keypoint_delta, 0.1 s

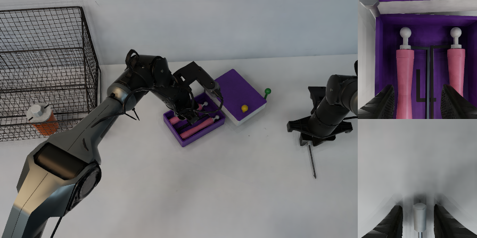R 328 771 377, -1 100 0, 100 1 -2, 25. L 25 732 443, 38 91 13, 52 -9 -85, 36. Camera 783, 0 87 49, 100 0 0

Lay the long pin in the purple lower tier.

R499500501508501502499500503 L499493499496502504500501496
